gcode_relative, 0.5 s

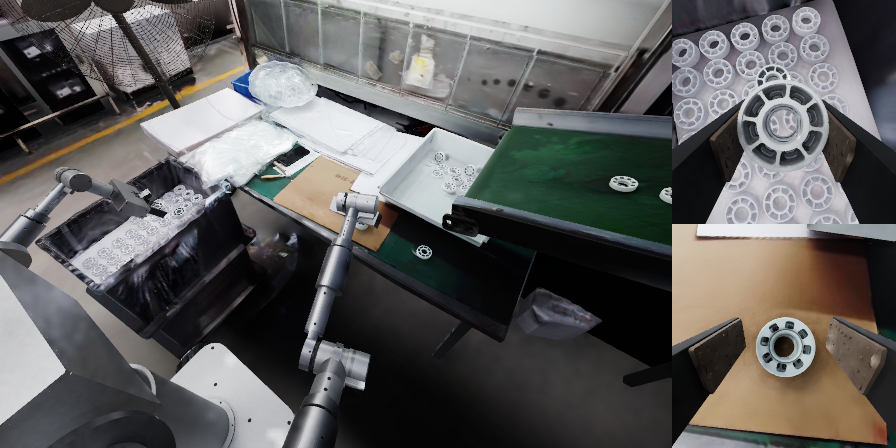R 740 -80 38, 57 10 -81, 17 -98 1, 66. L 339 571 0, 50 -8 -86, -17 -99 -1, 46. Camera 150 -406 814, 51 38 -77, 60 -80 0

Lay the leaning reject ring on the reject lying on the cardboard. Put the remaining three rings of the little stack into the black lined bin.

T1 G91 G1 X0.0 Y0.0 Z0.0 A0.0 B0.0 C0.0 S65.7
T2 G91 G1 X-3.8 Y4.2 Z-52.6 A0.0 B0.0 C0.0 S31.5
